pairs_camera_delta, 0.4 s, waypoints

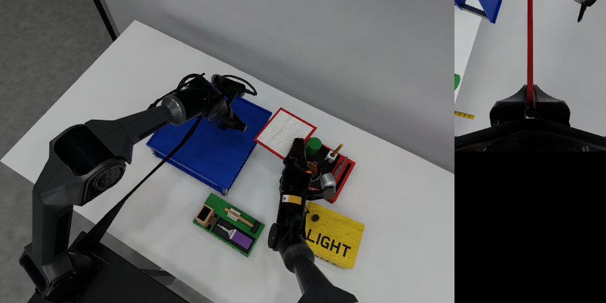R 174 -16 700, 21 -92 35, -33 -40 -86, 5. L -5 -84 806, 16 11 98, -86 -47 19, 0. Camera 835, 0 -39 -92

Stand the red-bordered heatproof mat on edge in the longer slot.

R: position x=+75 y=+28 z=-66 rotation rx=-7.8 ry=+27.6 rz=+2.6 grip=-5 | L: position x=+0 y=+0 z=+0
